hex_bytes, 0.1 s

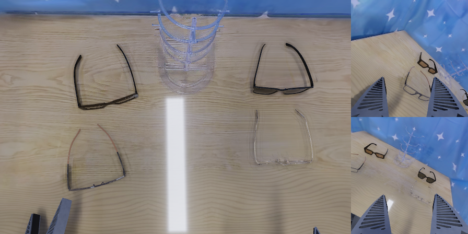R 178 486 -145, -4 66 75, 87 -35 35, 119. L -258 611 -112, 1 50 87, 73 -60 34, 119. Camera 703, 1 99 15, 100 -1 0

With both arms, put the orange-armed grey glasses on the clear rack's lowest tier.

8008008008008008000307E781584B82581291C031
